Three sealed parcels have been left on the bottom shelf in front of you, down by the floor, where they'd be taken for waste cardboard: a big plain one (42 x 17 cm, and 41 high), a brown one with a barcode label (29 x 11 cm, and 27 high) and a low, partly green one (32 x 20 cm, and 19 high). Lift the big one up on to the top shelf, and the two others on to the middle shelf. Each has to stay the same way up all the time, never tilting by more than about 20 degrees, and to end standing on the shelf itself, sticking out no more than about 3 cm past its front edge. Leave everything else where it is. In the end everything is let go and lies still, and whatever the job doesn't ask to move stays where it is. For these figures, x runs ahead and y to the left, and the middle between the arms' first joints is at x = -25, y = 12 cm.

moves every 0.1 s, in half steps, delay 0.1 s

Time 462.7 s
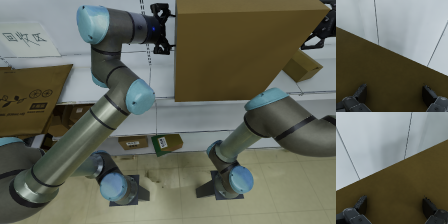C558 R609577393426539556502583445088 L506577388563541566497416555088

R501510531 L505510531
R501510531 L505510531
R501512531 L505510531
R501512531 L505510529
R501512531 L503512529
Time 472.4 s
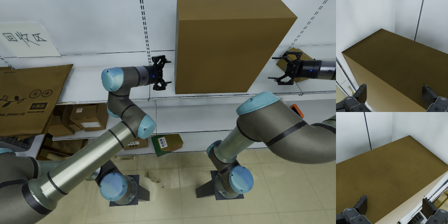C558 R620629393423539551504582443088 L502626386564546561500420560088

R498530486 L504530487
R498530488 L504528487
R498532488 L504530487
R498530488 L504528487498500502500
R498530486 L504528487
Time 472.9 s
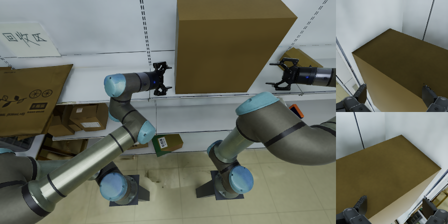C558 R619635391423539550504582442088 L503632383564547561501420561088

R498530486 L504528487
R496530485 L504530487498502500500
R498530488500498500500 L506530489
R498530488 L506530489496502501500
R498530488 L506530489
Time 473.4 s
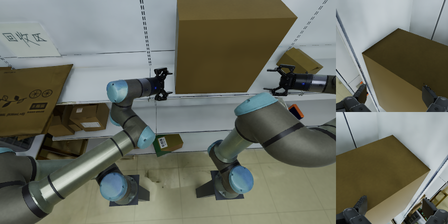C558 R619643388422539549504582443088 L504639380564549559502422562088

R498532488 L504530487
R496530487 L506530487
R498530488498498500500 L506528489498500502500
R496530487 L506530489
R498532488 L506530489
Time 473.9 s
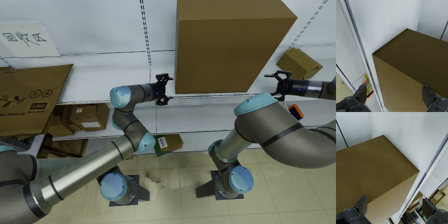C558 R619649385422539548505581442088 L505645378564550558503423563088

R498532488 L506530489498502500500
R498530488 L506528489
R496530487 L506530489496502501500
R496532487 L506532489
R496532487 L508530491
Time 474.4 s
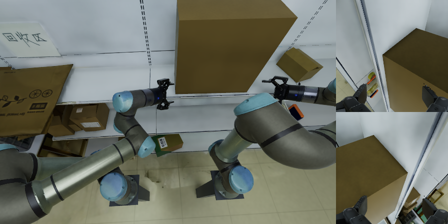C558 R618657382422539548505581442088 L506652375564552557504424565088

R496530487500498500500 L508532491498500502500
R496530487 L508532491
R498530488 L506532489498502502500
R498532489 L506532489498502502500
R496532489 L508532491
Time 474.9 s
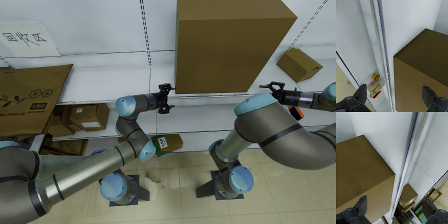C558 R618663380421539548505581442088 L507658373564553556505425566088

R496532489500498502500 L508532491496500501500
R496532487 L508532491
R498532489 L506530491498500502500
R496532489 L508532491498502502500
R496530489 L508532491
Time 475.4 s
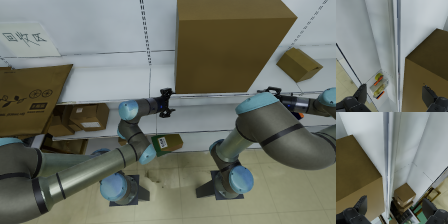C558 R617670377421539547505581442088 L508665371564554555506426567088

R496532489 L508532491496502501500
R496532489 L508532491
R496532489 L507532493497500504500
R496532489498498500500 L508532491
R496532489 L507532493
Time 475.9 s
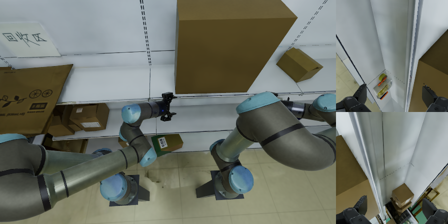C558 R616678375420539546506581442088 L510672369563556553508427568088

R495532491 L507532493498500502500
R493532491 L507532493
R495532491 L505532493496502501500
R496532489 L506532491
R496532489 L507532493496502501500
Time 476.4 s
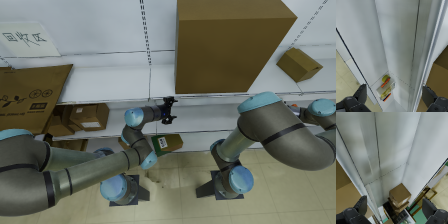C558 R616685373420539546506581441088 L511679368563558551509429570088

R493532491 L507532493
R493532491 L507532495498500502500
R495532491500498502500 L505534493498500502500
R495532491 L505532493
R495532491 L507534493497500504500
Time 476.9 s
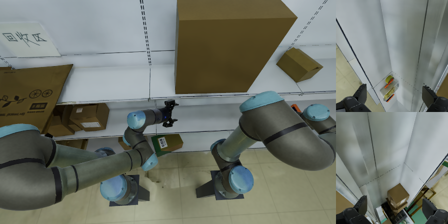C558 R615691371420539545506581441088 L512685366563559551509430571088

R493534491 L507532493
R495532491 L507532495496500501500
R493532493 L505532495
R493532493 L505532495496500501500
R493534493498498500500 L505534495
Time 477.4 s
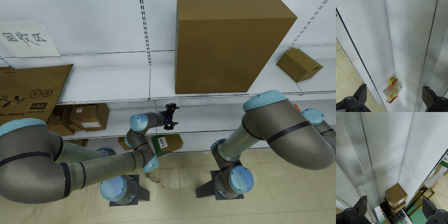C558 R613698369420539545506581441088 L513692365562561549510432572088

R495534491 L505534495
R493532491 L505534495498500502500
R491532492 L505532495
R493532493 L507532495497500504500
R493532493 L505534495
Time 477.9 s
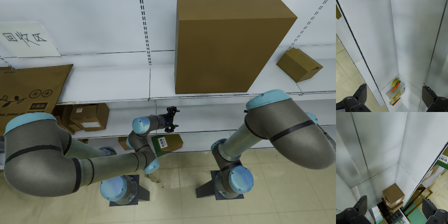C558 R612705367419539544507580441088 L514699364561562548511433573088

R493532493 L505534495
R493532495 L503534494498500502500
R493534495500498502500 L505532495
R493532493 L505532497496500501500
R493532493 L505534497
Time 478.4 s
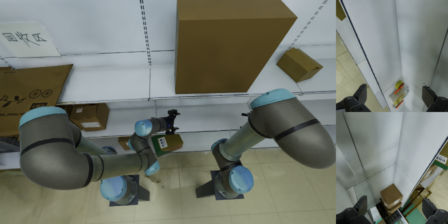C558 R611713366419539543507580441088 L515707363560564547512434574088

R493532495 L503534496498500502500
R493534495 L503534496497500504500
R491534494 L503532496
R491532494498498500500 L505534497
R493532495 L505532497498498502500
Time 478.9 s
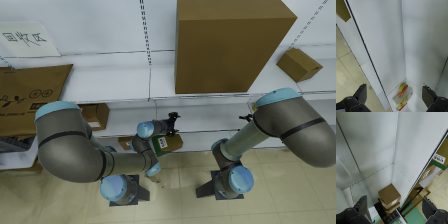C558 R610720365419539543507580441088 L516713363560566546513435575088

R493532495 L503534496
R491532494 L503534496
R490532496 L503534496
R490532496 L502534498498500502500
R490534496 L500534498
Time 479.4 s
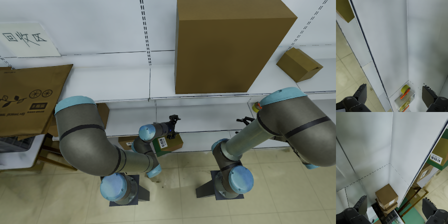C558 R608727364418539542507580440088 L516720362559566546512436576088

R491532494 L500534498495500503500
R492532497 L502534498
R492532497498498500500 L502532498
R490532498 L502534498498498502500
R488532496 L500534498
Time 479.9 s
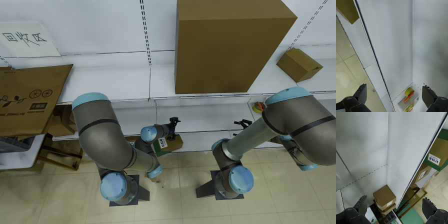C558 R607734363418540541508579440088 L517728362558568545513438577088

R488532496 L500534498
R490532496 L500532498
R490532498 L500534498498498502500
R490532498 L500534498
R490534498 L500534500
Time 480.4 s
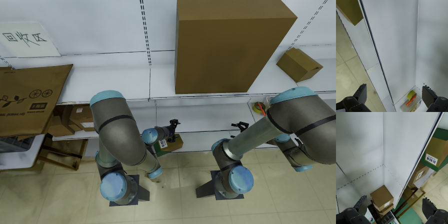C558 R605742363418540541508579439088 L517735361556570545512439578088

R490532498498498502500 L500532500
R490532498 L500534500498498502500
R490532498 L500534500
R490532498 L500534500
R488532500 L498532500500500502500
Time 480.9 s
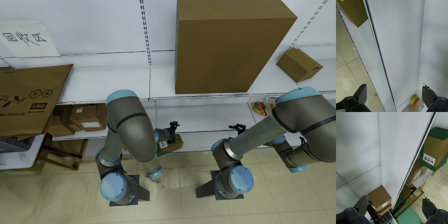C558 R603749362418540540508579439088 L516742362555570545512440579088

R488532500 L498532500
R490532500 L498532500498498502500
R490532500 L498534500
R488530500 L498534500498498502500
R488530500 L498534502
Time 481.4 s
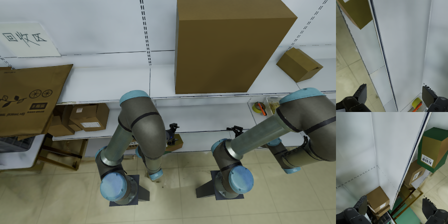C558 R601756362418540540509579439088 L516749361554571544512441580088

R488530500498500500500 L498532502
R489532502 L498532502498498502500
R488532502 L496534499
R488532502 L496534501
R488532500498498500500 L496534501
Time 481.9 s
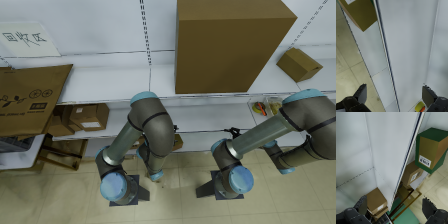C558 R599763362418541540509578438088 L515756361553572544512442581088

R488532500 L496532501500498502500
R488530500 L494534501
R489530502 L494534501
R489530502 L496534501498498502500
R488532502 L496532501
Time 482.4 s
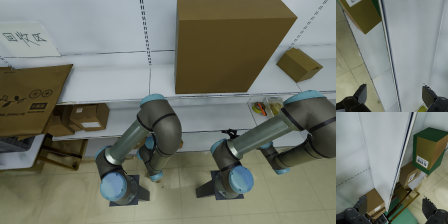C558 R597771363418541539510578438088 L514764362552573544512443581088

R488532502 L494532501
R487532504 L492534501
R489530504 L492534501498498500500
R489530504 L494534501
R489530502498500500500 L494532501
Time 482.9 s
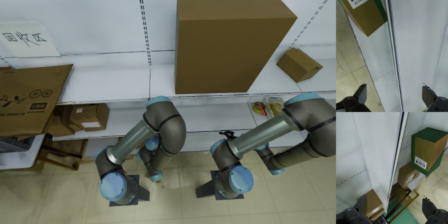C558 R594778363418541539510578438088 L512771362551574544510444582088

R489532502 L492532501
R489532502 L492532501498498502500
R489532504 L492534501
R489530504 L492534501
R489530504498498500500 L489534502
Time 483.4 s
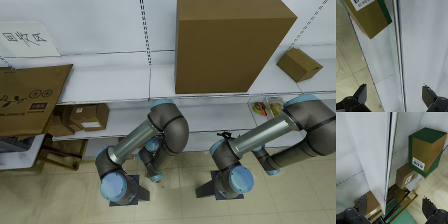C558 R592785364418542538510577437088 L510778362550574544510444583088

R489530504 L490532500500498500500
R489532504 L490532500
R489532504 L490532500
R489532504 L492532501498498502500
R489530504 L490532500
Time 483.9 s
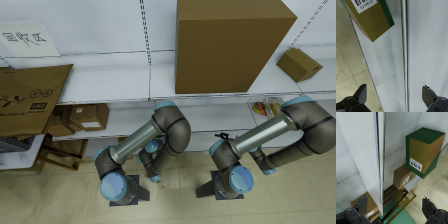C558 R590792365417542537511577437088 L508784362550574544509445583088

R489530504 L488532500
R489530504498500498500 L488534502
R489532504 L488534502
R489532504 L490534500500498500500
R487530506 L488532500
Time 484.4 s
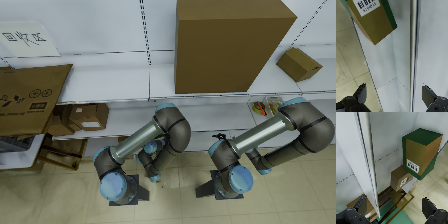C558 R588799365418543537512576436088 L506791363549575544509445583088

R487530506 L488532500
R487530506 L486532500498498500500
R489532506 L486532500
R489530506498500500500 L486532500
R489530506 L488532500
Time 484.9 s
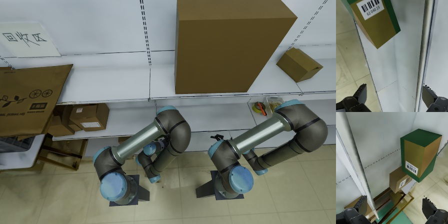C558 R585806367418544537512576436088 L503798363549575544507446584088

R489530506 L488532500500498500500
R489532506 L486532502
R489530506498500498500 L486532502
R487530506 L484532501500498500500
R487530506 L486532500
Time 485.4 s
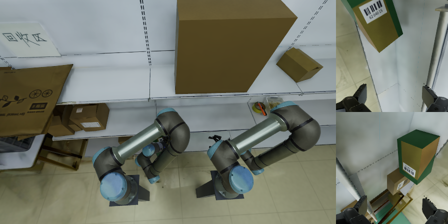C558 R582813368418545536513575435088 L500805363548575545506446584088

R489530506 L486532500
R489530506 L486532502498498500500
R489530508 L484532501
R487530508 L484532501
R487530508498500498500 L484532499500498498500
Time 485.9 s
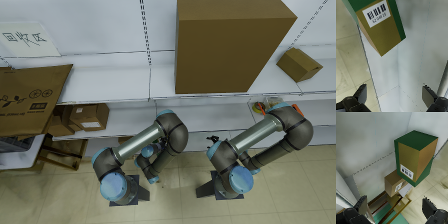C558 R580820370418545536513575435088 L497812363548575545505446584088

R487530508 L486532500
R489530508 L484532501
R489528508 L484530501
R489528508 L484530501500498500500
R487528508 L484530501
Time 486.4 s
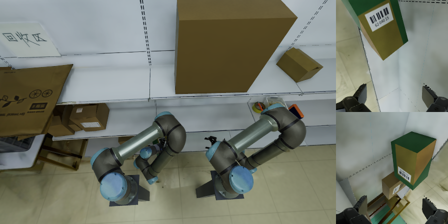C558 R578826371419546536514574435088 L493818364548575546504446584088

R489530508498498500500 L484532501
R487530508 L484532501500498500500
R488530510 L484532499
R486528510500500498500 L484530501498498498500
R488528510 L481530503
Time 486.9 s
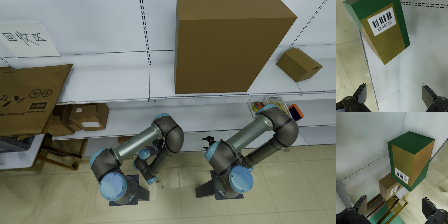C558 R575833373419547535515574434088 L490825364548575546502446584088

R486528510 L483530503500498498500
R488528510498500500500 L482530501
R486528510 L484530501
R488528510 L482530501500498500500
R486528510500500498500 L483532503
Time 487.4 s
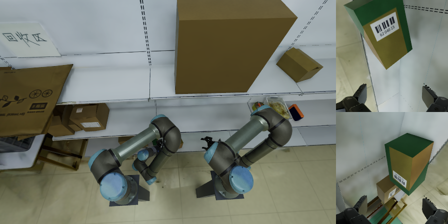C558 R572839375419548534515573434088 L486831365548574547501446584088

R488528512 L481532503498496500500
R486528512 L483530503
R486528512498500500500 L482530501
R486526510 L482532501500498498500
R486526510 L481532503
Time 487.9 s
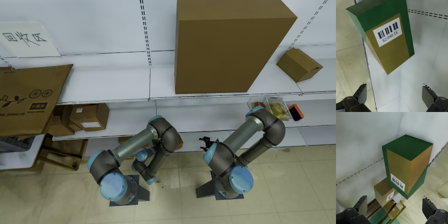C558 R569846378420549534516573433088 L482838365548574548498446584088

R488526512498500498500 L483530503
R486528514 L483530503
R486528514 L483530503500498500500
R486528512 L481532503
R488526512 L481530503500496498500
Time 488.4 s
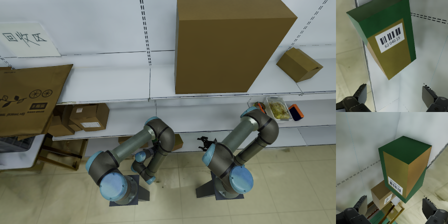C558 R567853381420550534517572433088 L479844367548573549497446584088

R488526512498500498500 L481532503
R486526514 L483530505
R486526514 L483530505
R485526516 L483530505500498500500
R487526516 L481530503
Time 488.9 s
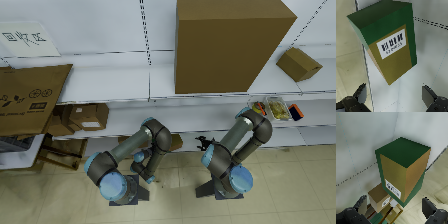C558 R564858384421552533518571432088 L475851368548572550495446584088

R485526516498500498500 L481530505500496498500
R486524514 L481530505
R486524514 L483530505
R486526514 L483530505502498500500
R485526516498500498500 L483530505
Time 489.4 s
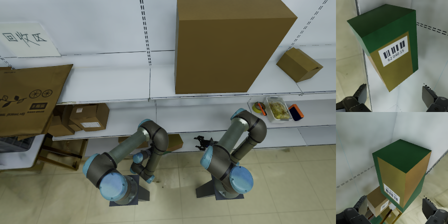C558 R561864387422553533519571432088 L472856369547572551493445583088

R485524516 L483530505500496498500
R487522516 L483528505
R488520514 L485526506
R490516511 L487522504
R490514509 L489520504502498500500
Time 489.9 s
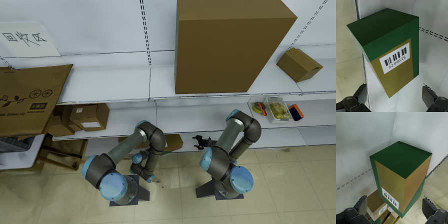C558 R559869390422554532520570431088 L468862371547571552491445583088

R492514509498498498500 L491518503
R490514511 L491516503
R492512509 L491514503
R492510509 L491516503
R493508507 L491514503500498500500
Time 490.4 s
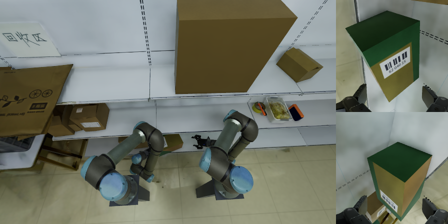C558 R557871392423555531521569431088 L466865372547570553490444582088

R493508507 L494512501
R495508505 L494510501
R495508505 L494510501
R495506503 L494510499
R495506503 L494510499
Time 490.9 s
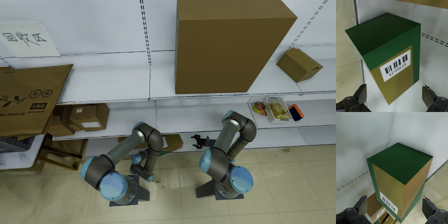C558 R556873394423555531521569431088 L465867373546570554490444582088

R495504503 L496510499500498498500
R495504503 L496508501
R495504503 L496506499
R495504503 L496506501
R495504503498500500500 L498508500
